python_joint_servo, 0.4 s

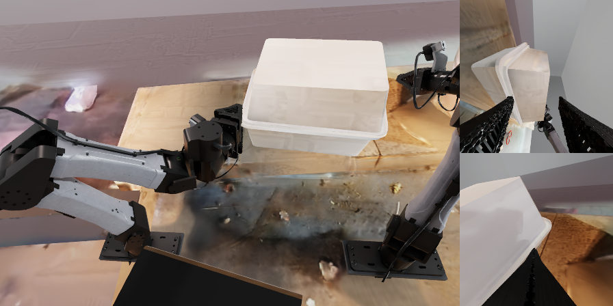R joints -29 110 79 -16 -57 -26, 476 -408 182, 73 55 -40, 49 -83 -26, 0. L joints -64 69 27 33 -47 -96, 256 58 229, 95 -30 -11, 10 -4 99, 70. Camera -256 -7 704, 64 12 -76, 9 -99 -9
right.servo_j([-0.500, 1.912, 1.375, -0.283, -0.994, -0.451])
right.gripper.move(0.000)
left.servo_j([-1.126, 1.196, 0.477, 0.577, -0.818, -1.673])
left.gripper.move(0.070)

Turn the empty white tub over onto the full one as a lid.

right.servo_j([-0.443, 1.934, 1.362, -0.244, -1.022, -0.374])
